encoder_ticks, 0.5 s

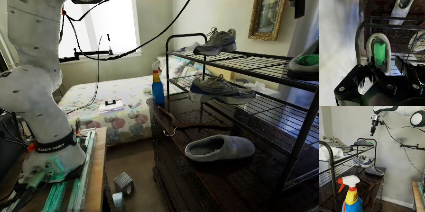R joints -3 22 -27 -64 13 100 -34, 672 -270 460, 26 -6 -96, -11 99 -10, 52. Camera 266 -548 440, 20 88 -43, 97 -25 -6
2014,2297,1741,1318,2194,3186,1662,52

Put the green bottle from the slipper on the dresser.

2020,2317,1747,1215,2210,3309,1630,52
